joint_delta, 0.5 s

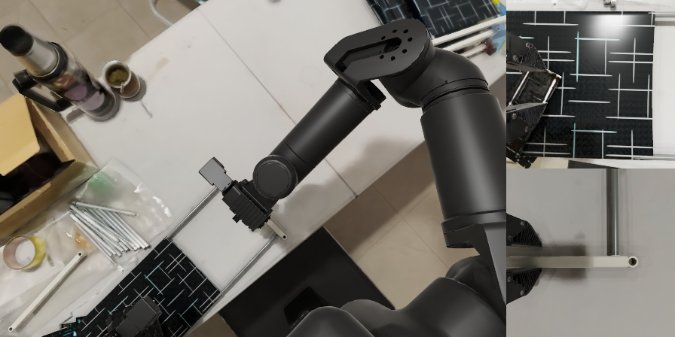R joints -81 -37 121 -122 -147 0 -65, 261 -86 34, 1 -2 -100, 12 -99 2, 26. L joints -105 83 -143 -146 29 59 -22, 208 285 57, 2 -12 -99, -99 -14 0, 41. Camera 224 -62 872, 13 -10 -99, -62 -78 0

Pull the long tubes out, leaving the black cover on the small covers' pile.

R508506505510507498506474 L573340619525769513707499
